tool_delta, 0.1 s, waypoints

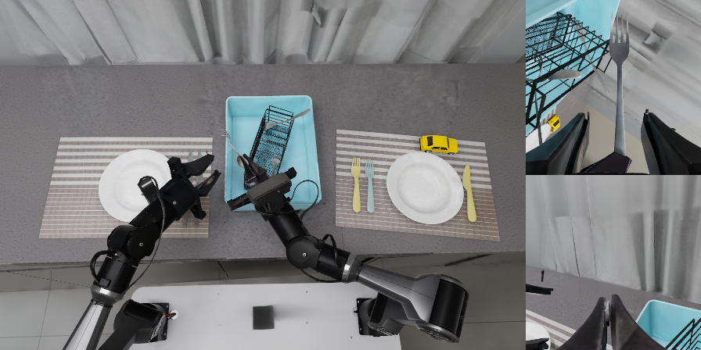R -24 703 311, -50 1 86, 86 3 50, 2. L -95 724 305, 55 30 78, -26 -83 50, 37. Camera 958, 2 93 37, 100 -2 0

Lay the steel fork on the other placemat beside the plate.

R507497497500502498498 L497501498499498498499
